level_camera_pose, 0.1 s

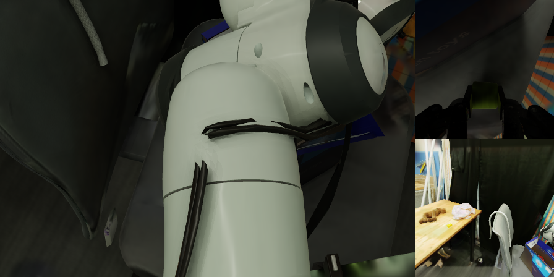R 226 1146 635, -15 99 -4, 12 5 99, 32. Camera 810, -1 91 41, 100 1 0
R557786409485599496512505599032

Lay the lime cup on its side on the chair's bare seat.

R557789409485599497513505599000
